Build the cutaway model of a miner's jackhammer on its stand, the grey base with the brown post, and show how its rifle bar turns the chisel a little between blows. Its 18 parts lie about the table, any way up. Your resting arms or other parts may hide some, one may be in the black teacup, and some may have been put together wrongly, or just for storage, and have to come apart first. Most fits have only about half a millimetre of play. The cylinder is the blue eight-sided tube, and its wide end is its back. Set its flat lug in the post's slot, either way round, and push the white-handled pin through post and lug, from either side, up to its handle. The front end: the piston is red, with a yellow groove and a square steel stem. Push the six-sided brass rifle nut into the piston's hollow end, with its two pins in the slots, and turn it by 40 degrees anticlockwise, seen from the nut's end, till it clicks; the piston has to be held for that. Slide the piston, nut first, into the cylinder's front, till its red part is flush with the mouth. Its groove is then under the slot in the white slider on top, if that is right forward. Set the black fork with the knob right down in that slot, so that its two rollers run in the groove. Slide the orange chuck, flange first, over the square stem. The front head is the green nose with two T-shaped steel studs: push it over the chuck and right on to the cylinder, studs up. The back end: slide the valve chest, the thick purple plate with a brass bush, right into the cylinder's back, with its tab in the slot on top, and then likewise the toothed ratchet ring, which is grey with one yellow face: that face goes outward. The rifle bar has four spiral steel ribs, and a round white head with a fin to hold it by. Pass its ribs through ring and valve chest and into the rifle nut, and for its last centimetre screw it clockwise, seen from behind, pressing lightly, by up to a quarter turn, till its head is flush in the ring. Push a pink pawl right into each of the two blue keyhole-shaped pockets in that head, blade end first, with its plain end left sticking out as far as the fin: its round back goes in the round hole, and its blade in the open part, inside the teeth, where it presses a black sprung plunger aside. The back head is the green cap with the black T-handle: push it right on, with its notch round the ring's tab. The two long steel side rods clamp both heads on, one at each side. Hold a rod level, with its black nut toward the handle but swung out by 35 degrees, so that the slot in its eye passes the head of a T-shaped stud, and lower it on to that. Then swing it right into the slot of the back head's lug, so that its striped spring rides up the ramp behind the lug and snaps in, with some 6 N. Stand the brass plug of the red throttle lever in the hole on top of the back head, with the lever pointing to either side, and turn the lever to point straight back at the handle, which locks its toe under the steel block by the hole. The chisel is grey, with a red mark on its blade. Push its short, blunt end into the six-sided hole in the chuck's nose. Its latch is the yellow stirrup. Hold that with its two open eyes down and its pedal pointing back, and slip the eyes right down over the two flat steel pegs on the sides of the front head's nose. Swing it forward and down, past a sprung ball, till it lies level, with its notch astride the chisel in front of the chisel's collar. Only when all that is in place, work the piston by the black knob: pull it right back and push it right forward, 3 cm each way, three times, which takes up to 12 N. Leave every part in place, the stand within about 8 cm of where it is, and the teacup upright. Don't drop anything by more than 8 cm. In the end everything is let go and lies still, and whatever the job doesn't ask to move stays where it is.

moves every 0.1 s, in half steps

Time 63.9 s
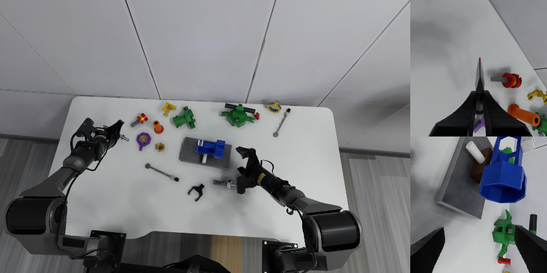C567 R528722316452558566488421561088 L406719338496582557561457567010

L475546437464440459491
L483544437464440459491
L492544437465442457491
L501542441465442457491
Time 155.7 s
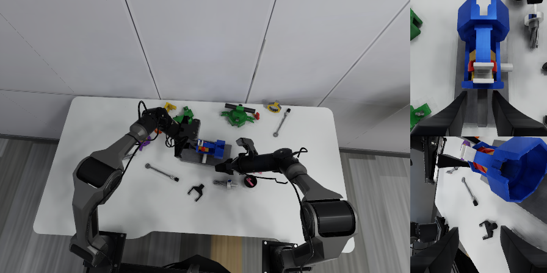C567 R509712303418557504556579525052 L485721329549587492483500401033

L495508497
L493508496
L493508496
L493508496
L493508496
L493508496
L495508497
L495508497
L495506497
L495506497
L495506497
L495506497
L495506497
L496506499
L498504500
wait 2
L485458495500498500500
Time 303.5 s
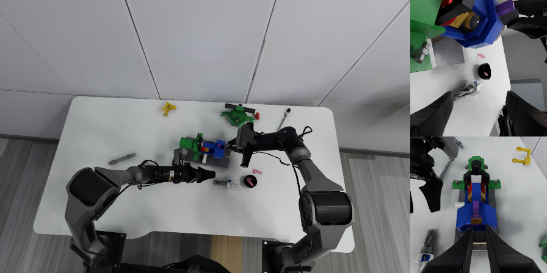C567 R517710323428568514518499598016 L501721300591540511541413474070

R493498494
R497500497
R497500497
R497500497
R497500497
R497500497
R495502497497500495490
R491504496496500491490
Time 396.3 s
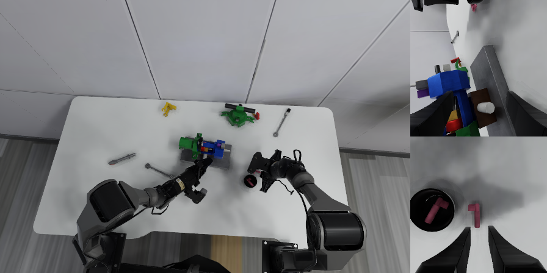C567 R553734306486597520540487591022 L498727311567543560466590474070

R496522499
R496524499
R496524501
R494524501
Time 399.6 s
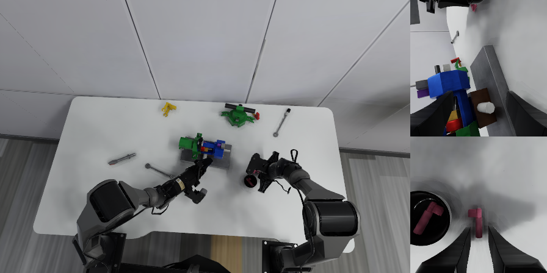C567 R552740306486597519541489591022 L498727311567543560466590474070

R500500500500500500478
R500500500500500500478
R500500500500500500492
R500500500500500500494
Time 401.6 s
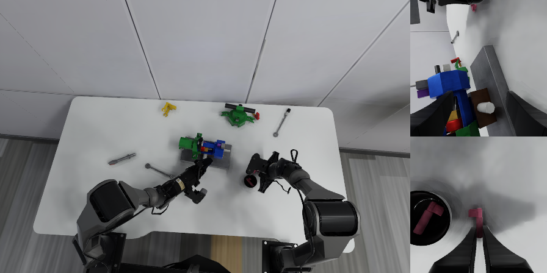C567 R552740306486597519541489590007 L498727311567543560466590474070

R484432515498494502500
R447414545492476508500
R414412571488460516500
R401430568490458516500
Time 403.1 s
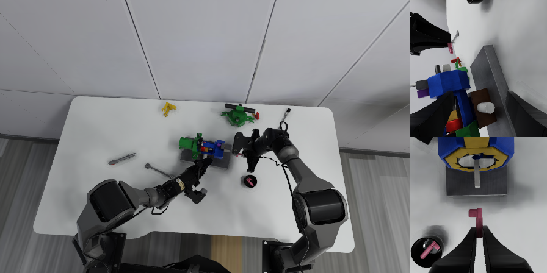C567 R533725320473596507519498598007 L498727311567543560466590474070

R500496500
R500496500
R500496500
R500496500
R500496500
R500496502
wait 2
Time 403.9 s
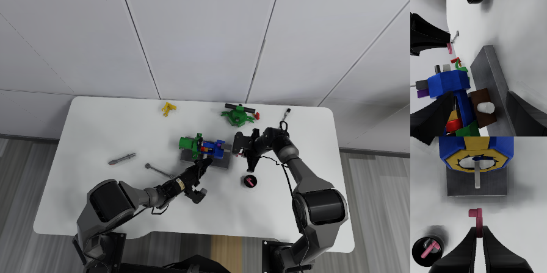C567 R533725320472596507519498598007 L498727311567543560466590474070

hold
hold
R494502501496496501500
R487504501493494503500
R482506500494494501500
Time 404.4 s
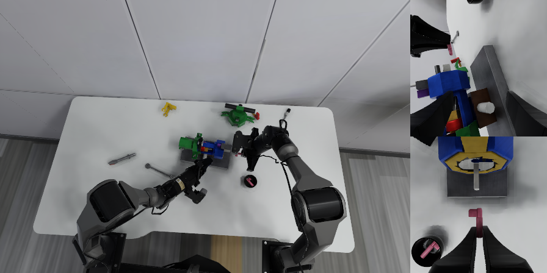C567 R533725320472596505517500598007 L498727311567543560466590474070

R477504501
R473502500
R475500503
R477500503
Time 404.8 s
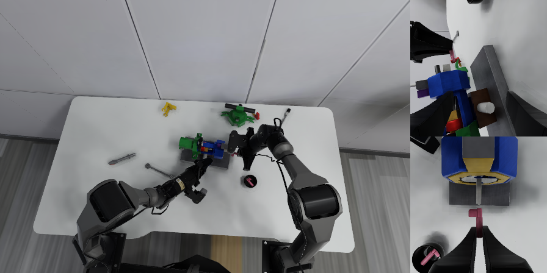C567 R529725321471596503515501599007 L498727311567543560466590474070

R479500503
R484502500
R485502501
R485502501
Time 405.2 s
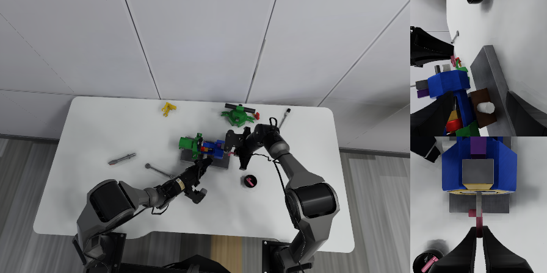C567 R526725321471596503516502599007 L498727311567543560466590474070

R487500503
R489502502
R494502501
hold
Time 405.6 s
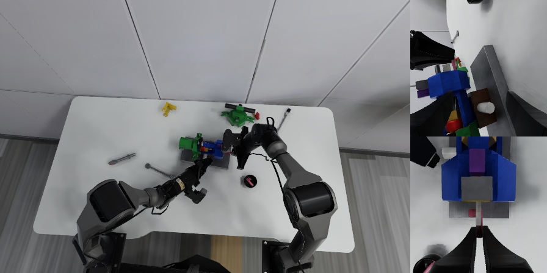C567 R524725322471596503516502599007 L498727311567543560466590474070

hold
hold
hold
hold
hold
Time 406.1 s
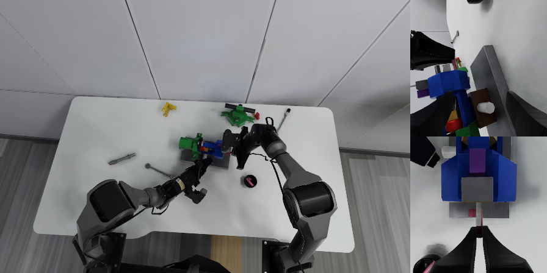C567 R524725321472596503516502599007 L498727311567543560466590474070

hold
hold
R498500500
R498498500
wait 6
R500500500500502500500
R502500500
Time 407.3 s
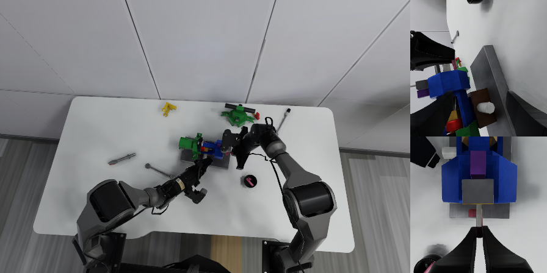C567 R524725321472596503516502599007 L498727311567543560466590474070

hold
hold
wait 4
R498498500500502498500
R496496499
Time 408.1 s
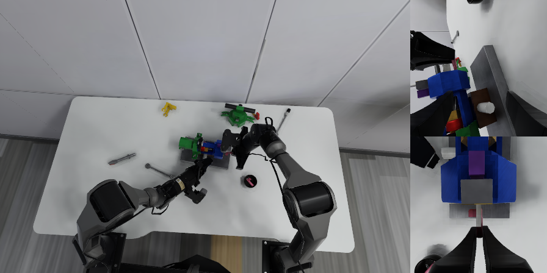C567 R524725321472596503517502599007 L498727311567543560466590474070

R496496499
R494494501
R493494503
R493494503
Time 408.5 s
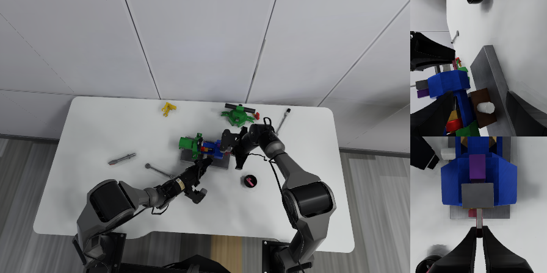C567 R523725321473596503518502598007 L498727311567543560466590474070

R496494501
R496496501
R496496499
R498496502
R498496500
R498496500
R498496500
R498496500
R498496500
R498496500
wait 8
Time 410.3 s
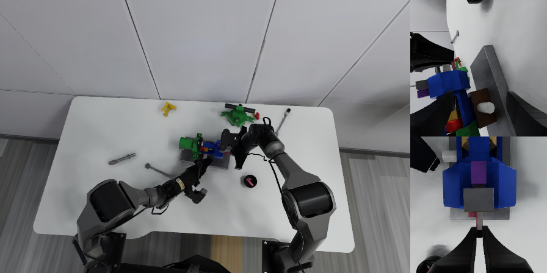C567 R523724321473596503517502598007 L498727311567543560466590474070

hold
hold
R500500500498500498500
R500498500
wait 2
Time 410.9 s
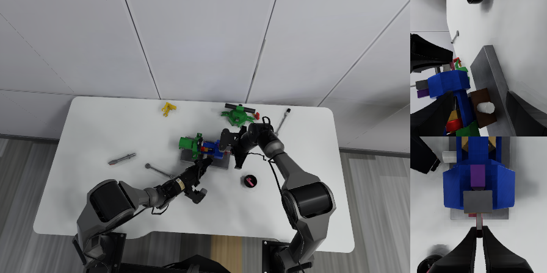C567 R523724321474596503517502599007 L498727311567543560466590474070

hold
hold
hold
hold
hold
R500502498
R500502498
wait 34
R498502502502502500500
R496504501
R493502503
R490500506
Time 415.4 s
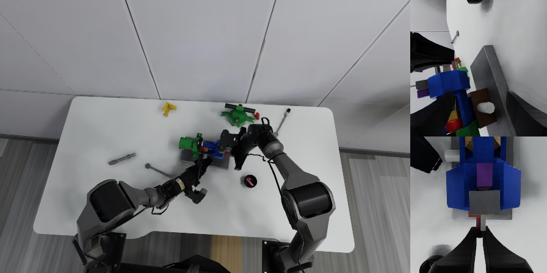C567 R522725320474597502517503598007 L498727311567543560466590474070

R490498506
R490498508
R488498510
R486498509
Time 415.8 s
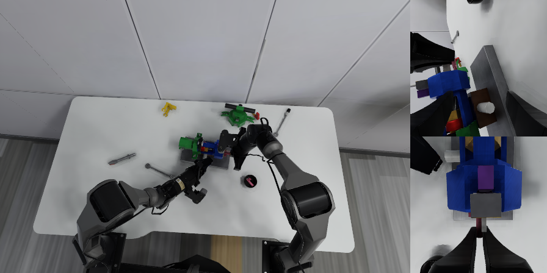C567 R522725320475597502518503598007 L498727311567543560466590474070

R481498510
R479498510
R477496509
R500500500500500500500
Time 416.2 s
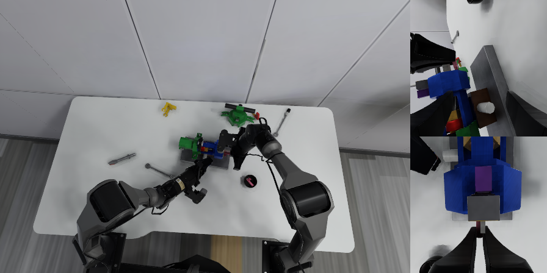C567 R522725320476597502518503598007 L498727311567543560466590474070

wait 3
R502500500
R506500499
R510498500
R512496503503502503500
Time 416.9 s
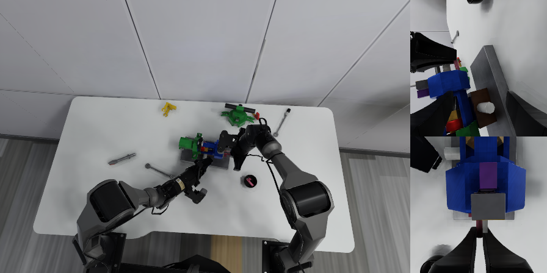C567 R522726320476597501518503598007 L498727311567543560466590474070

R509492506505502505500
R504488509505502507500
R499488512505502505500
R498488510505502505500
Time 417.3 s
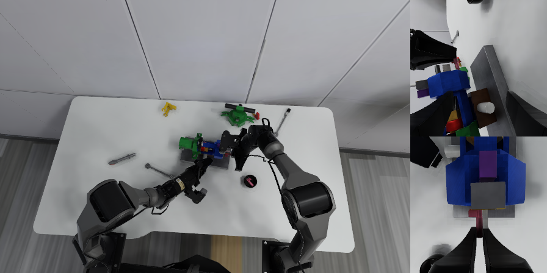C567 R523726320475597501518503598007 L498727311567543560466590474070

R498490510505502503500
R495490511505502503500
R496490509
R496490509
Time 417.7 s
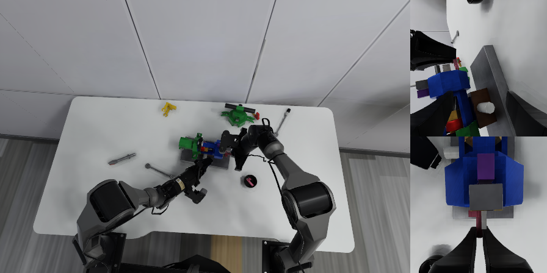C567 R523726320474597502518503598007 L498727311567543560466590474070

R496492509
R498490510
R498490510
R498490510
R498490510
R498490510
R498492508
R498492508
R499494506
R499496504
R499496504
R499496504
R499496504
R500496502
R500496502
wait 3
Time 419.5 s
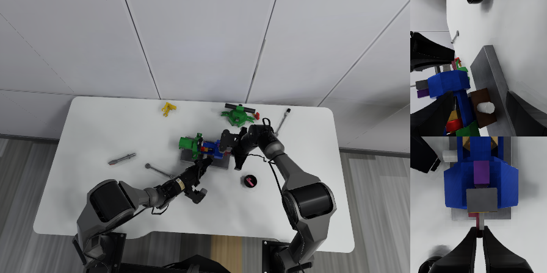C567 R522725321473596503519502598007 L498727311567543560466590474070

R499498504
hold
R501498504
hold
R502500502
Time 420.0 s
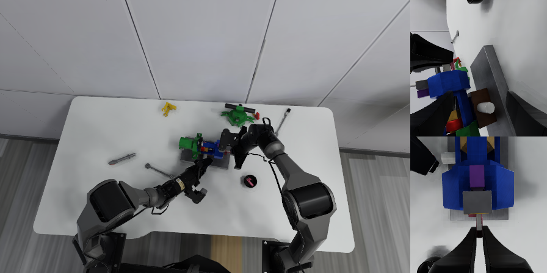C567 R522724322473596504519501598007 L498727311567543560466590474070

R504500501
hold
R504502499
R502502498
R502502498
R503502497
R502502498
R502502498
R502502498
R502504498
R502504498
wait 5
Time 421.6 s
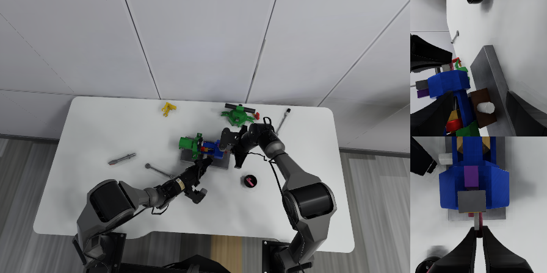C567 R523724322473596505519500598007 L498727311567543560466590474070

hold
hold
hold
R501502496
R501502496
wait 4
R498502498
R499502496
R499502496
R499504496
R499504496
R499504496
R499504494
R499504496
hold
hold
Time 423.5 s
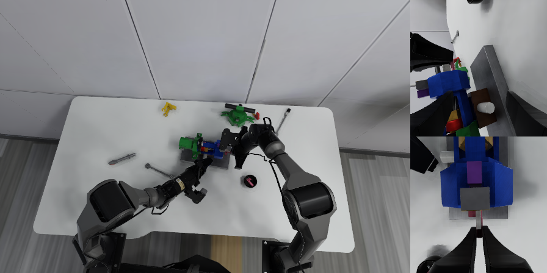C567 R523724321473596504519501598007 L498727311567543560466590474070

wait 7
R498498502
hold
R496498501
R494498501
R493498503
R493498503
R493498503
R491498504
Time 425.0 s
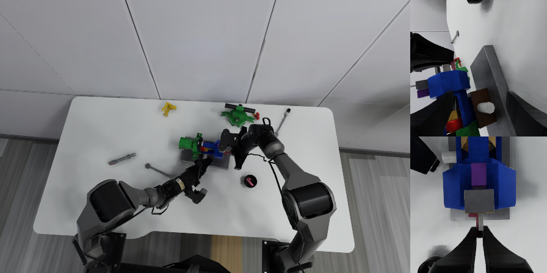C567 R522724321473596504518502598007 L498727311567543560466590474070

R491498504
R493498505
R490498506
R490498506
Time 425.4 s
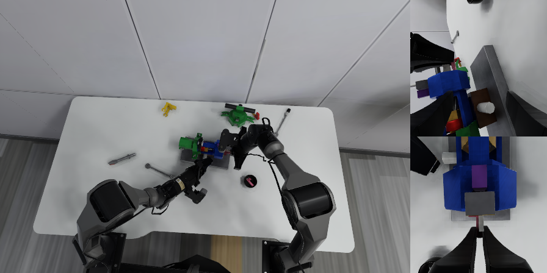C567 R522724321473596503519502598007 L498727311567543560466590474070

R488498506
R488498506
R489498504
R489496504
R490496506
R488496506
R489496504
R489496504
R489496504
R488496506
R490496506
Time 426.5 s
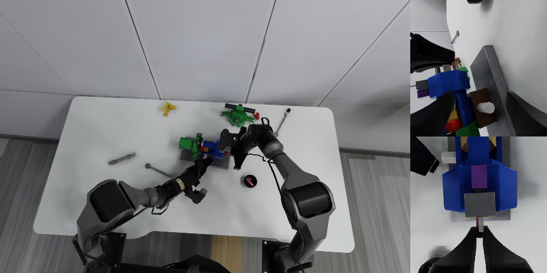C567 R522725321474596503519502598007 L498727311567543560466590474070

R491496504
R491496504
R490496506
R490496506
R490496506
R491496504
R490496506
R500500500500500500500
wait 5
R500498502
hold
R499498504
R499496504
R499496504
R501496504
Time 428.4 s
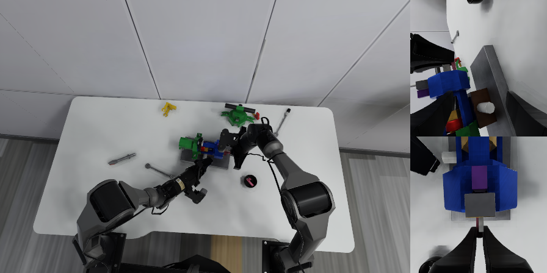C567 R522724321474597503519502598007 L498727311567543560466590474070

R499498504
R499498504
R499498504
R499498504
R499498504
R499498504
R501498504
R501498504
R501498504
hold
R500500500
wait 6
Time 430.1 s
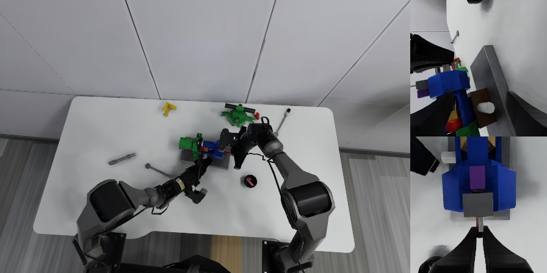C567 R522724321474597503519502598007 L498727311567543560466590474070

hold
hold
hold
R505500495
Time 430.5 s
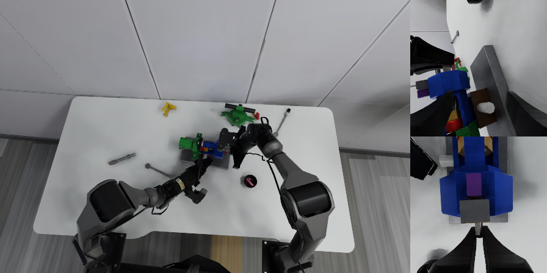C567 R521724322473596504519501598007 L498727311567543560466590474070

R505500495
R505500495
R506502493
R504502493
R502500492
R499500494
R495502495
R495502495
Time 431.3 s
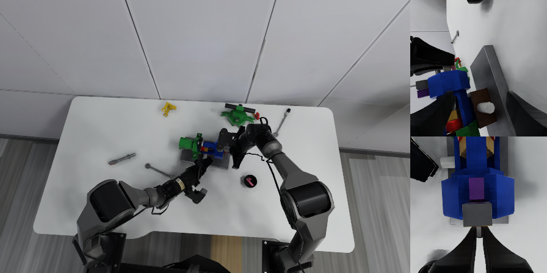C567 R520724322473596504519501598007 L498727311567543560466590474070

R493500496
R494500499
R492502500
R494502501
